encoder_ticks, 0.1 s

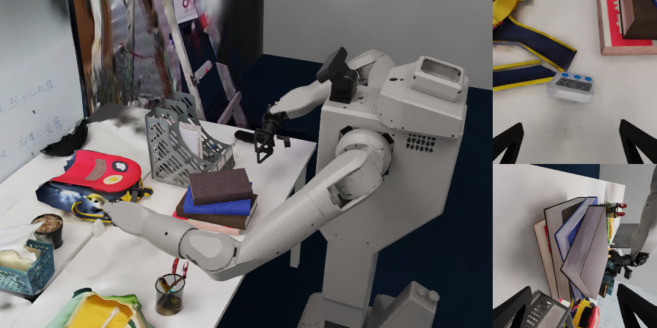R joints -70 -80 98 106 49 51 -18, 447 -244 161, 0 90 -43, 0 43 90, 78. L joints 54 41 -57 -63 16 12 71, 719 214 92, 6 -64 -77, -100 -10 0, 89. Torso joints -364. Base. Camera -181 1456 1360, 31 -77 -56, -93 -37 0
1255,1137,3161,3260,2607,2630,1839,78,2660,2511,1396,1334,2227,2186,2859,89,-364,0,0,2048

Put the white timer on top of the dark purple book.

1255,1137,3161,3260,2607,2630,1839,79,2666,2508,1385,1338,2218,2187,2860,90,-364,0,0,2048
